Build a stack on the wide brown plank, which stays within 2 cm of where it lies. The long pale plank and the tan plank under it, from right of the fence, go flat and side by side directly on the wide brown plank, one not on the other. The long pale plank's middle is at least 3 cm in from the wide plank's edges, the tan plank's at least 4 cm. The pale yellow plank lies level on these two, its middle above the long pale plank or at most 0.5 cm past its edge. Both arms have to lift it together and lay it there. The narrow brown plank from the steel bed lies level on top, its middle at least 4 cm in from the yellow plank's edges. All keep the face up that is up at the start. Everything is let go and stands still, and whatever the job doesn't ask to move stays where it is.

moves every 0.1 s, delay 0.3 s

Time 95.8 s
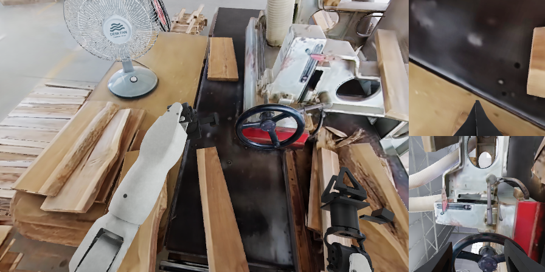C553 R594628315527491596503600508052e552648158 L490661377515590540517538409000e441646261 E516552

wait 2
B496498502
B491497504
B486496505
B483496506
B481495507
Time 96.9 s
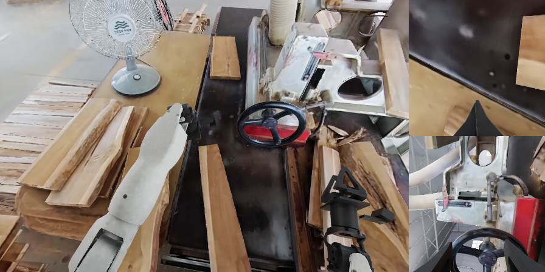C553 R594625314527491596503600508052e552646157 L489659376515590540518538409000e440644259 E516552

B480496506
B480496507
B480495507
B480495507
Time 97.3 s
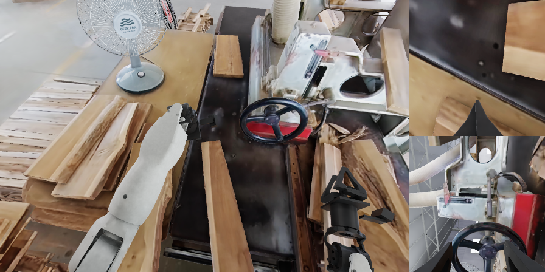C552 R595628315527491596503600508052e554648158 L490662376515590540518538409000e442647259 E516552

B481495507
B481495507
B481495507
B481495507
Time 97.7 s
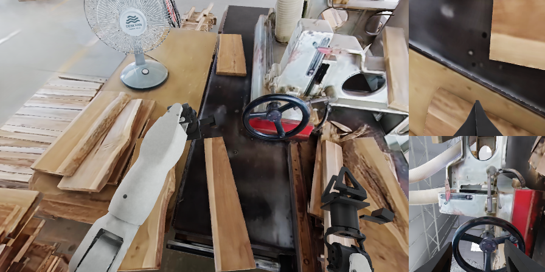C552 R595627316527491596503600508052e552647160 L490661379515590540517538409000e441646263 E516552

B480495507
B480495506
B480496506
B480496507
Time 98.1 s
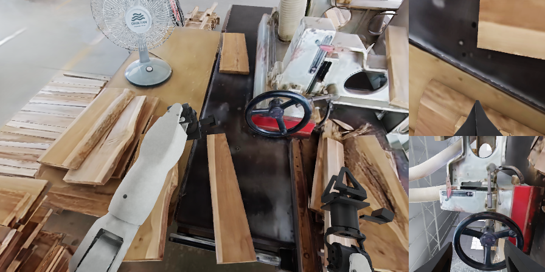C552 R595626317527491596503600508052e553646160 L490660378515590540517538409000e441645262 E516552

B481496507
B481495507
B481495507
B481495507
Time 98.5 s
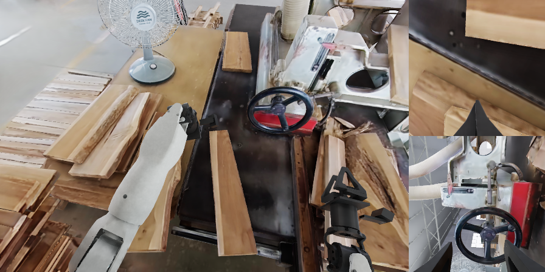C552 R595629313526491596503600508052e554649156 L490663374514590540518538409000e442647258 E516552

B480495507
B480495507
B480495506
B480495506
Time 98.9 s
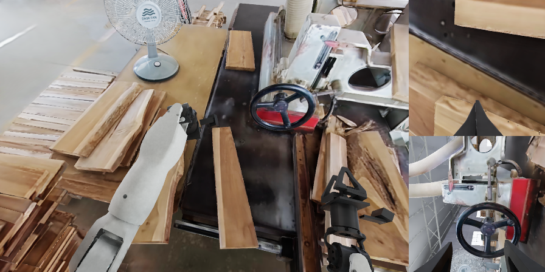C552 R595627317526491596503600508052e554647160 L490661378514590540518538409000e442645261 E516552

B481496507
B481496507
B481496507
B480495507
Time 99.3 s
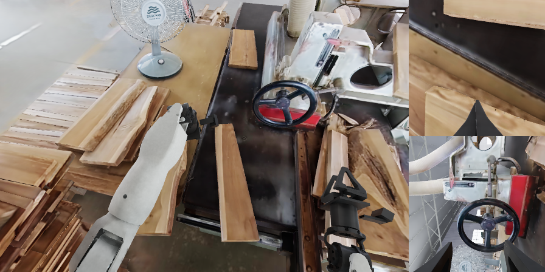C552 R593627318526491596503600508052e553648161 L487661378514590540519538409000e440646261 E516552

B480495507
B480495507
B480495506
B481495507
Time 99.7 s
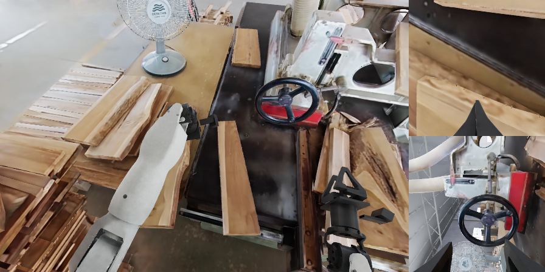C553 R594631316526491596503600508052e553652159 L488665377514590540518538409000e441650260 E516552

B481496507
B481496507
B480496507
B480495507
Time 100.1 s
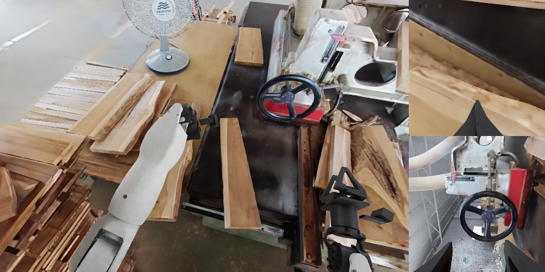C552 R593627316526491596503600508052e553647159 L488660377514590540518538409000e440645260 E516552

B480495506
B480495506
B480495507
B481496507
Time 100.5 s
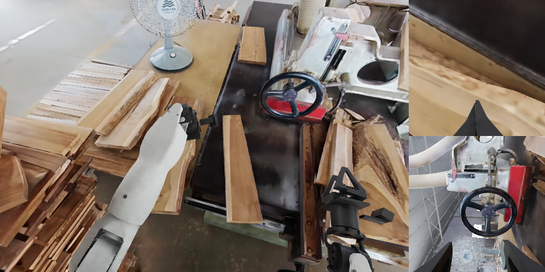C552 R595627316526491596503600508052e555647159 L489660376514590540518538409000e442645259 E516552

B481496507
B481496507
B480495507
B480495507
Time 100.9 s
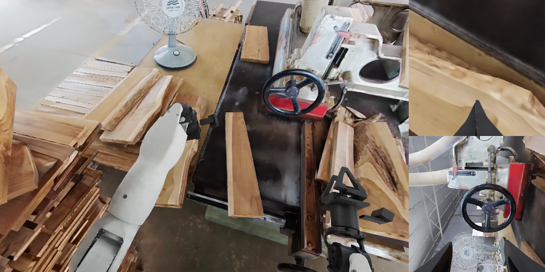C552 R597626317526491596503600508052e556647160 L491660378514590540518538409000e443645261 E516552

B480495507
B480495507
B480496507
B480496507
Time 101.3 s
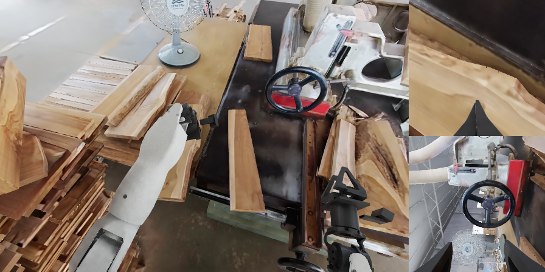C552 R595629313526491596503600508052e555649156 L490663374514590540518538409000e442648257 E516552

B480496506
B481495506
B481495507
B481495507
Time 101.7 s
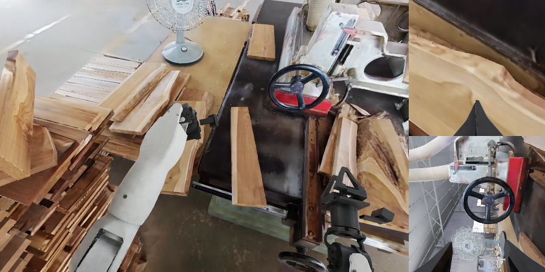C552 R592628315526491596503600508052e552648158 L487662376514590540518538409000e439647260 E516552

B480495507
B480496507
B480496507
B480496507
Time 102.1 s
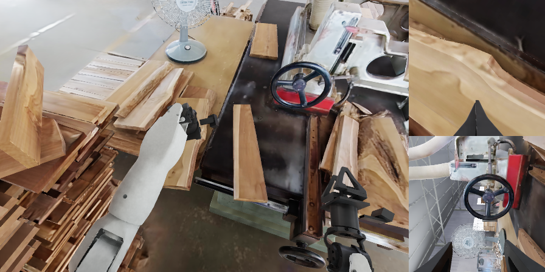C553 R595627315527491596503600508052e553647158 L491661377515590540517538409000e442646260 E516552

B480496507
B480495507
B480495507
B481495507
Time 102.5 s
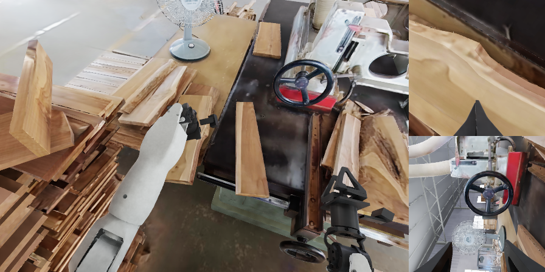C552 R595628321526491596503600508052e554648164 L490662381514590540518538409000e442647265 E516552

B481495506
B481496506
B480496506
B480496507
